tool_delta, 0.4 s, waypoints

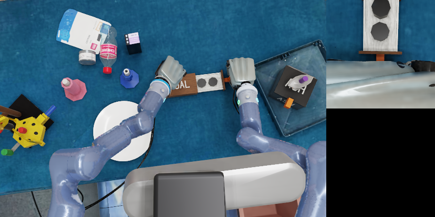R 235 1084 287, -26 96 -4, -14 1 99, 15, tips -32 86 129, -30 125 129, -28 83 92, -42 84 79, -72 97 92. L 12 1067 261, -16 97 -20, 58 26 77, 10, tips 15 86 121, 12 121 122, 15 85 84, 29 85 71, 58 99 87. Camera 1121, 0 99 16, 100 0 0

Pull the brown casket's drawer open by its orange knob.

R484500496500500500485i500500500 L500500500500500500499t500500500i500500500
